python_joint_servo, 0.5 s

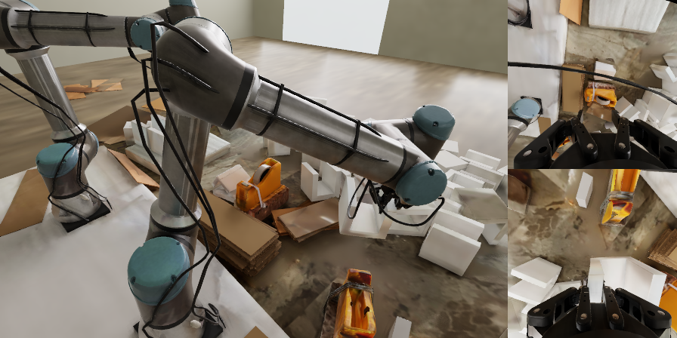R joints 47 -76 101 -118 -75 -73, 554 -538 226, 21 16 -96, -52 85 3, 22. L joints 51 -95 98 -109 -105 40, 447 32 419, 6 -37 -93, 99 17 0, 64. Camera -148 -710 754, 61 59 -54, 70 -72 0
right.servo_j([0.829, -1.333, 1.770, -2.053, -1.308, -1.277])
right.gripper.move(0.022)
left.servo_j([0.899, -1.665, 1.715, -1.909, -1.826, 0.691])
left.gripper.move(0.064)

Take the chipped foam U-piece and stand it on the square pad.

right.servo_j([1.055, -1.461, 1.742, -1.872, -1.329, -1.399])
right.gripper.move(0.000)
left.gripper.move(0.063)
